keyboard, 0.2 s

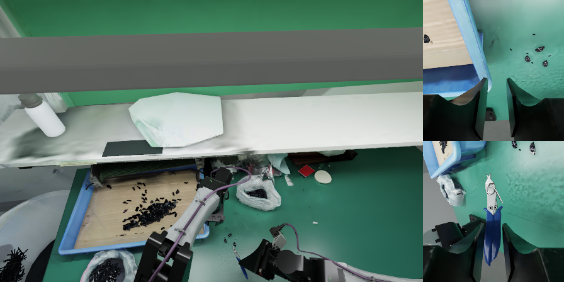R 114 769 149, -71 54 45, 55 82 -12, 23. L 2 766 285, -3 99 14, 100 3 -6, 24. Camera 866, 0 73 68, 100 0 0

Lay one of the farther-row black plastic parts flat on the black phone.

R> x23 L> a24 w3 i1 e4 x1
